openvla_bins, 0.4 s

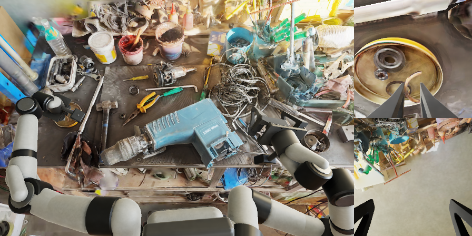R 247 -13 644, -8 -68 73, -96 -14 -23, 89. L -470 -6 998, -13 40 91, -36 84 -42, 18. Camera 906, -2 -45 -89

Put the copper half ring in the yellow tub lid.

128 128 128 128 128 128 252 127 133 135 128 126 130 0
